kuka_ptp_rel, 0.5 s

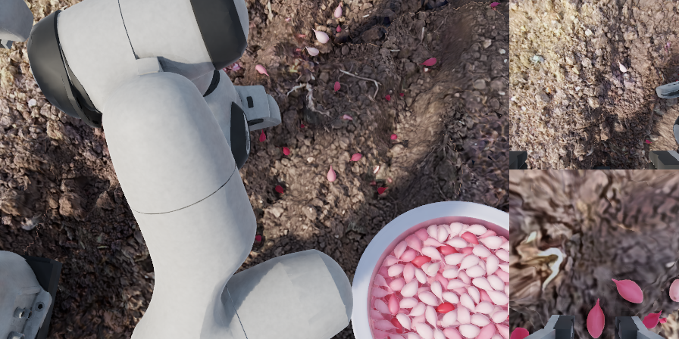R joints 31 49 -10 -144 9 191 43, 371 -133 14, 4 -16 -99, 30 -94 16, 27. L joints -1 -38 0 -160 0 121 45, 326 205 419, -2 0 -100, -1 -100 0, 78. Camera -9 -225 1161, 26 3 -96, 13 -99 0

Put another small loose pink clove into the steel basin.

R: PTP_REL {A1 -0.15, A2 1.24, A3 0.37, A4 0.25, A5 -0.02, A6 0.99, A7 0.30}
R: GRIP(26.7)
